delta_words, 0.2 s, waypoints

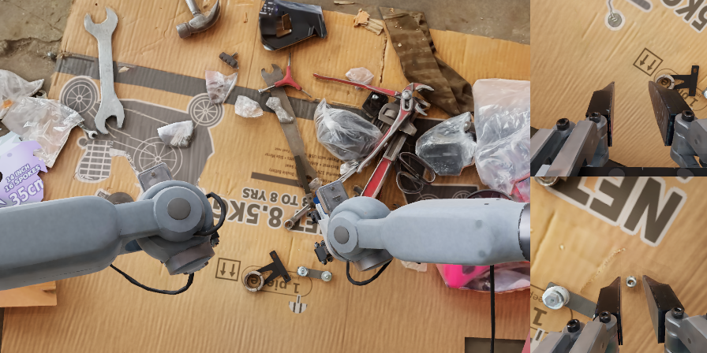R 129 1204 152, -4 100 0, 92 3 39, 19. L -117 1018 130, -3 100 0, 90 3 44, 28. Camera 1218, 0 97 24, 100 0 0

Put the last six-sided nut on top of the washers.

R down 1 near 1 close 2 L right 0 close 1
